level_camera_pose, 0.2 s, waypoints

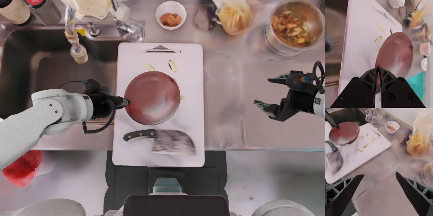R 288 662 193, -46 80 38, 62 -1 78, 82. L -124 759 185, 59 76 27, 78 -62 6, 3. Camera 861, -1 98 21, 100 1 0
R572666298454580538562499578082 L469690296559576527578438506003

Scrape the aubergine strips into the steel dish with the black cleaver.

R572666299454580537562499578082 L466691296557578526579439506000
